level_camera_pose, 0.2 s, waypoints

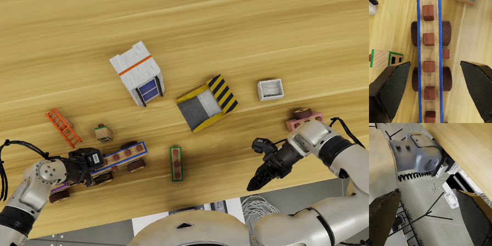R 167 756 7, -60 57 -55, 43 82 39, 63. L -204 780 50, 47 86 17, 37 -2 -93, 57. Camera 894, 0 98 20, 100 0 0
R542689252440557445543582539063 L449695263547586517537498407057

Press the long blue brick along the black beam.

R542689252440557445542582539064 L449695263547587518537499407057
